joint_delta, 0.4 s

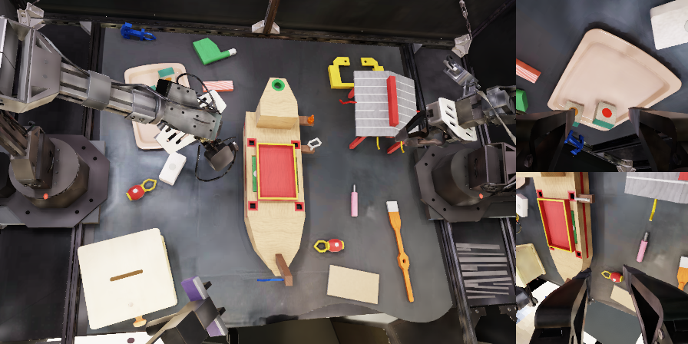R joints -11 -45 44 4 58 80, 28 -225 228, 5 53 -85, -1 -85 -53, 32. L joints 3 1 35 31 70 34, 127 220 93, 46 22 -86, -66 73 -17, 51. Camera -255 197 861, 31 -18 -93, -4 -98 18

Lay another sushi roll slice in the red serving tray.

R500500500500500500501 L489484581566481558501
